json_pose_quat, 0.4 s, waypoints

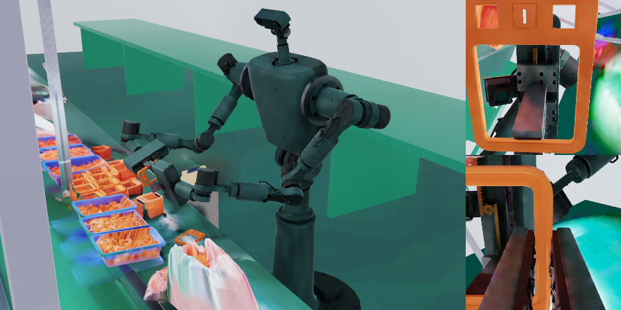R 548 -151 186, -9 100 -3, -92 -7 38, 5. L 592 -108 176, 18 -98 -4, 38 3 92, 86. Base. Camera 1202 1497 868, -47 -81 -34, -87 50 0
{"right": {"position": [0.548, -0.151, 0.186], "rotation": [0.361, -0.426, 0.577, 0.596], "gripper": 0.005}, "left": {"position": [0.592, -0.108, 0.176], "rotation": [0.689, 0.691, 0.207, -0.072], "gripper": 0.086}, "base": [0.000, 0.000, 0.000]}

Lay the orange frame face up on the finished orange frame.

{"right": {"position": [0.548, -0.150, 0.192], "rotation": [0.366, -0.417, 0.577, 0.599], "gripper": 0.000}, "left": {"rotation": [0.689, 0.692, 0.206, -0.072]}}
